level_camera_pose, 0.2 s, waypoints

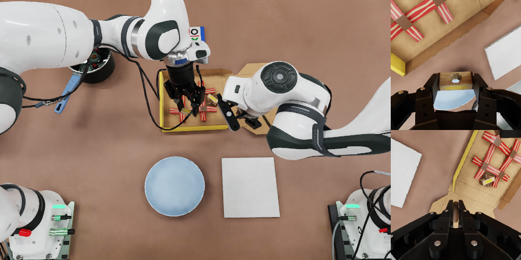R 132 870 392, -8 97 21, -46 -22 86, 12. L -34 878 411, 13 87 -47, 85 -35 -40, 52. Camera 1032, -1 93 36, 100 1 0
R533718348492597521454478586012 L492720353513587453585465460052

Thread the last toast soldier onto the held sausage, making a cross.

R521718348478592532427463558000 L499715372535580451584451479011
